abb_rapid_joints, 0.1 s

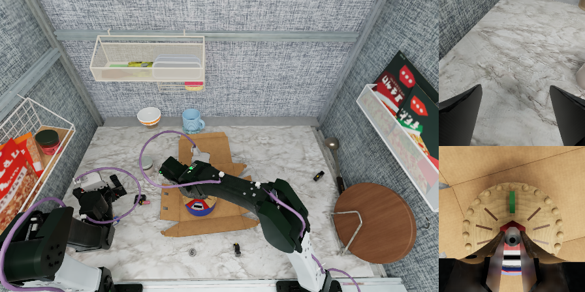R joints 56 123 103 -54 32 59, 315 40 90, 57 -11 -81, -16 -99 2, 19. L joints 7 91 10 72 -17 -5, 346 399 92, 90 41 -14, 42 -91 4, 85. Camera -76 -17 806, 65 -2 -76, -2 -100 1
T_ROB_R: MoveAbsJ [55.5,123.1,103.0,-53.7,32.4,59.0], vmax, fine, tool0;
T_ROB_R: g_MoveTo 18.9;
T_ROB_L: MoveAbsJ [6.7,90.7,10.3,71.8,-17.1,-4.6], vmax, fine, tool0;
T_ROB_L: g_MoveTo 84.8;

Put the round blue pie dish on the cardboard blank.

T_ROB_R: MoveAbsJ [55.2,121.9,101.3,-50.5,34.1,59.2], vmax, fine, tool0;
T_ROB_R: g_MoveTo 0.0;
